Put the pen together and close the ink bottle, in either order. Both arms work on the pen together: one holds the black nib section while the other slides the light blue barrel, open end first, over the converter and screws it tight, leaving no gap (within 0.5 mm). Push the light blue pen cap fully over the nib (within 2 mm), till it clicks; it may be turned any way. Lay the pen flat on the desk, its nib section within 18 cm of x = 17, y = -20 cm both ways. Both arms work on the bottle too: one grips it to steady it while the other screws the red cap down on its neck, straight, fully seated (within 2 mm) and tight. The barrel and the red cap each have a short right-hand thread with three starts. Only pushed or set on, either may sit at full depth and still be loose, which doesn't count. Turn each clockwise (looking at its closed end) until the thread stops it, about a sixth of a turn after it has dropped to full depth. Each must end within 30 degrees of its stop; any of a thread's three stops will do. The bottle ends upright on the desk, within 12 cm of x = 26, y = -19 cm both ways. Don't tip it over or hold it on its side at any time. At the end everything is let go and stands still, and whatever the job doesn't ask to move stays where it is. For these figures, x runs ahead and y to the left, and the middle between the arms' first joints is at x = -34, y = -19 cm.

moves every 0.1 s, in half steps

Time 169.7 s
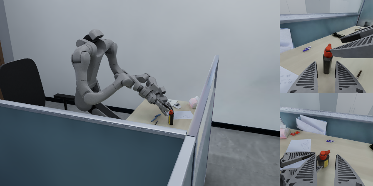C519 R552676674580560493494497400061e413650665 L556692682538552423410500456060e465642805

R481492513491472493500e462490403 L479496518542534470500
R490500502485468493500 L504492516549538461500
R493498498485470493500 L515486518551538458500
R494504500485468495462 L516484520550538456464
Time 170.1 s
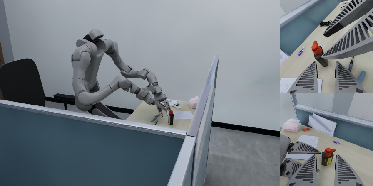C519 R549677677582557507516489402052e406647647 L552693684533568434407534488051e480631809

R492508501487468498462 L520480520547538455464
R494512500490470502481 L520482518548540457483
R494514500491472503500 L519480517548542457500
R494516500489472506500 L521476516545546454500
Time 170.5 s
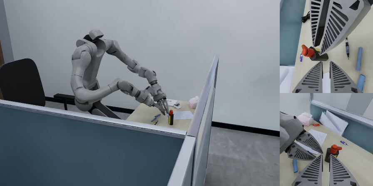C519 R546682679577560521538484409022e406639633 L552693687536578450424556532023e494618808

R496516499490472508500 L517476511543548454500
R497514497491476510500 L513482512542552457500
R497512497491476512500 L508484510542556457500
R496512499490478514500 L503488514540558458500
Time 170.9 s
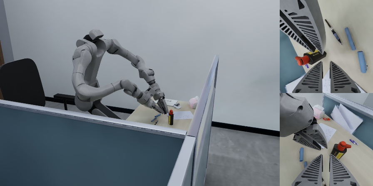C519 R542687681566569531556484418022e412633625 L553692690543580459463558573024e502607806

R498510494490480512500 L498492511539560460500
R499510496490480514500 L495496515539564462500
R498510494488480515500 L488496515539568467500
R500502494488482515500 L485498518536570470500
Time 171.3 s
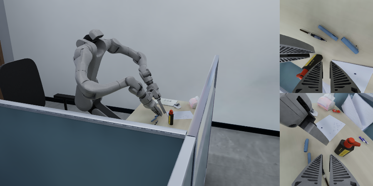C519 R539692681552578535569486429022e421627622 L550693692544580460515537592024e505599808

R499502498488484515500 L483498517535570472500
R501500497488484515500 L477500519534572477500
R501500497489484517500 L474500516533572479500
R504498494487486516500 L473500519532570482500
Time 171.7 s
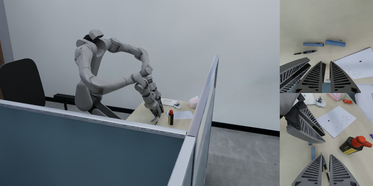C519 R536696681536587533578491438022e432620622 L543694695536583458564511576024e508589809

R505496496484486514500 L466500519531570486500
R504494499484484514500 L462500518533570490500
R506492498484486514500 L457500518531570493500
R508492497483486513500 L452498515531568497500
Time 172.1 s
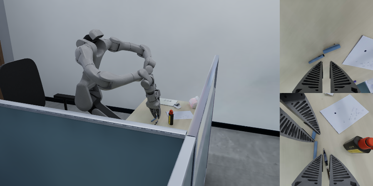C519 R534698680521594526585495448022e445613625 L533695699520591463593494535024e512581803

R506494500483486513500 L447498517533566498500
R506494500481486513500 L443496514531566497500
R506494500481486513500 L438494512532566499500
R509494501481486511500 L429490511532564501500
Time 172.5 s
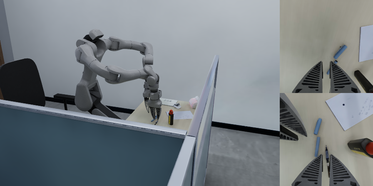C519 R532700679508599514590499457022e456606631 L520697703505598479599492487024e516572789

R511496502478486510500 L428486507532564499500
R510494505482486509500 L436486504525556499500e499414392
R511492507485488506500 L443484502521548499500e487416396
R510494505489492504500 L465478487514534497500
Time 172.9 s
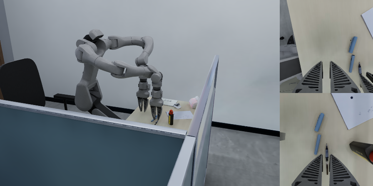C519 R532701679501600503593500464022e464601639 L506696706499600497588499452024e516559771

R508496505492494503500e521476522 L477486489509524497500
R508496504e512480509 L489496498504512499500
R510490505 L496498499e496486489
R505494502 Le497490492
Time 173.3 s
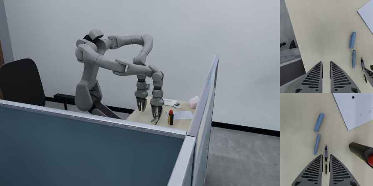C519 R533701679500600500594500466022e466598642 L504695706500600500584500445024e514556765

L499498496
hold
hold
hold
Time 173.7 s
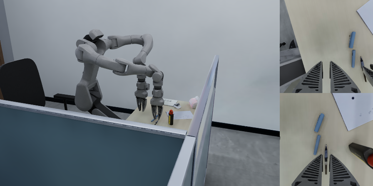C519 R533700679500600500594500466022e466598642 L504695705500600500583500445024e514555765

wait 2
R497512499
R497522499
R493526498
R494520500
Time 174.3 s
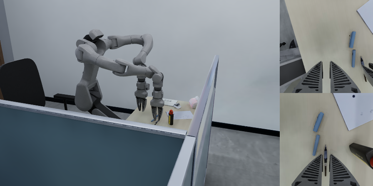C519 R533703679500600500594500466022e466599642 L504695705500600500583500445024e514555765

R496518499
R496518499
R496516499
R497512499
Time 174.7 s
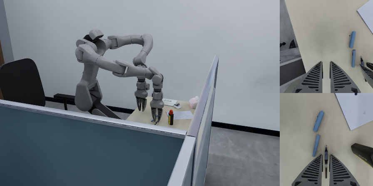C519 R533705679500600500594500466022e465601642 L504695705500600500583500445024e514555765

R499510498
R499510498
R499508498
R499508498
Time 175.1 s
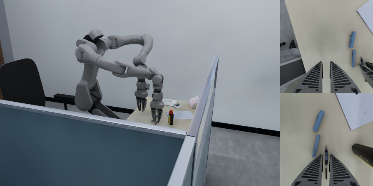C519 R533706679500600501594500466022e465601643 L504695705500600500583500445024e514555765

R499508498
R499508498e501494497
R499506498e501494497
R502500499
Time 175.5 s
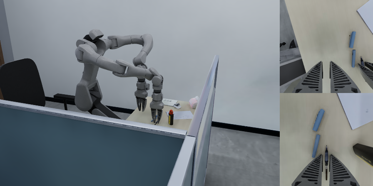C519 R533707679500600500594500466022e466601643 L504695705500600500583500445024e514555765

R502502499
R502502499500500500478
R500502500500500500478
R500502500500500500493
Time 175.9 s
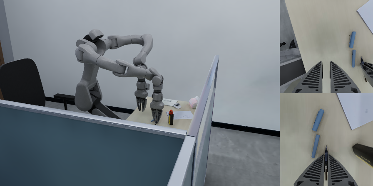C519 R533707679500600500594500466008e466600643 L504695705500600500583500445024e514555766

R500502500500500500493
R500502500500500500493
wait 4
R500486500 L505502509496500499500
R500470500 L509506520489498500500
R499468498499464498493 L520508527480496499500
R499472498499430498493 L527508528474494499500
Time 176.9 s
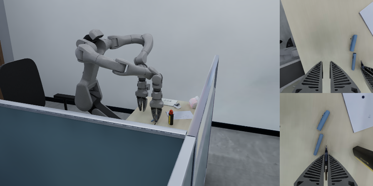C519 R532704679500600500598500483008e465597639 L506696710500600490584494446024e515556776

R499474496501418496493 L533504514475494501500e496498599
R498474494499418492493 L540500498475494501500e490500584
R485474488501418491493 L548494474478494497500
R478470487503418490493 L544496463483496500500
